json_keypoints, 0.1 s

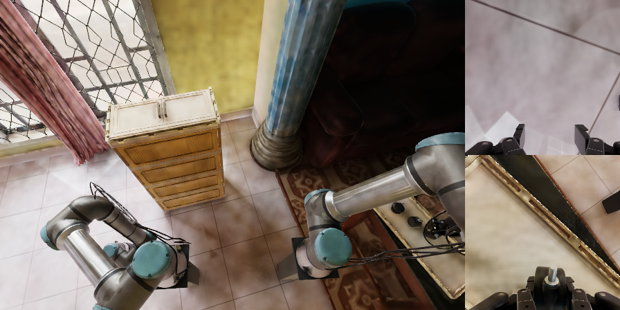R 70 -849 599, -5 11 -99, 41 91 8, 36. L 179 655 92, 21 -2 -98, -53 84 -13, 62. Camera -124 43 1628, 54 -3 -84, -6 -100 0
{"right": {"points": [76.5, -863.1, 717.9, 58.9, -875.0, 596.5, 82.0, -823.7, 601.2]}, "left": {"points": [153.9, 657.0, 209.5, 157.2, 689.5, 87.0, 200.3, 620.8, 97.2]}}

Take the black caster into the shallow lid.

{"right": {"points": [50.0, -882.7, 683.3, 44.3, -891.3, 563.3, 55.3, -874.6, 563.2]}, "left": {"points": [109.5, 739.8, 215.9, 88.3, 772.1, 95.1, 137.8, 707.0, 96.7]}}
